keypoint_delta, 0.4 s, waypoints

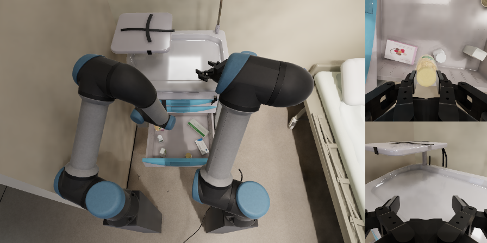R 96 798 813, -62 23 75, 77 0 64, 85. L -189 1113 661, 0 100 0, 11 0 -99, 30. Camera 938, -2 86 51, 100 2 0

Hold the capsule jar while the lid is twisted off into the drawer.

R500500500496500497503500503 L593352489498501531505501472
